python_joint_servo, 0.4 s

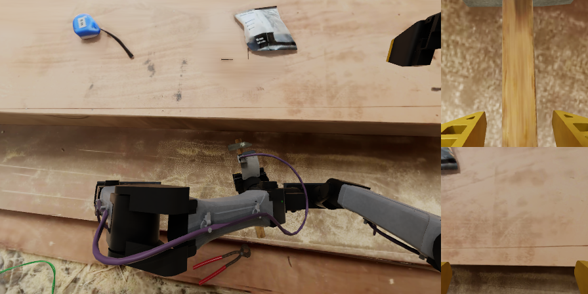R joints -13 78 98 -83 -5 -11, 278 -358 348, 47 -1 -88, 0 -100 1, 93. L joints -89 130 89 -53 -25 -104, 71 -85 21, 42 8 -91, 22 -97 2, 46. Camera 59 -3 616, 17 1 -98, 1 -100 -1
right.servo_j([-0.220, 1.353, 1.706, -1.444, -0.089, -0.199])
right.gripper.move(0.093)
left.servo_j([-1.561, 2.276, 1.550, -0.923, -0.430, -1.811])
left.gripper.move(0.046)

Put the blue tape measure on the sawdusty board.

left.servo_j([-1.572, 2.234, 1.590, -1.048, -0.420, -1.825])
